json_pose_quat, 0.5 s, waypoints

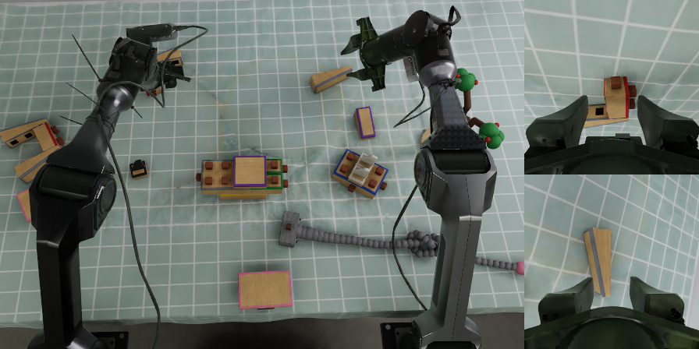R 575 -219 78, 36 40 -84, 85 23 47, 40. L 560 210 49, 41 10 -91, -15 99 4, 58. Camera 3 -12 856, 38 -1 -93, -3 -100 0
{"right": {"position": [0.575, -0.219, 0.078], "rotation": [0.033, 0.554, 0.784, 0.278], "gripper": 0.040}, "left": {"position": [0.560, 0.210, 0.049], "rotation": [0.213, -0.067, 0.974, 0.035], "gripper": 0.058}}

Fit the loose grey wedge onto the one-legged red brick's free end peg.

{"right": {"rotation": [0.032, 0.553, 0.785, 0.278], "gripper": 0.039}, "left": {"position": [0.573, 0.219, 0.062], "rotation": [0.241, -0.107, 0.964, 0.034], "gripper": 0.057}}
